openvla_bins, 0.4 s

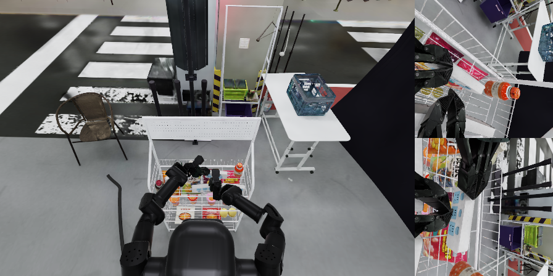R 48 292 1387, -6 -14 99, 100 -5 6, 0. L 12 244 1418, 65 15 74, 48 68 -56, 0. Camera 1324, 1 -64 -77

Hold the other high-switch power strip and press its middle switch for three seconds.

130 124 143 120 126 125 0 122 141 135 122 124 128 0
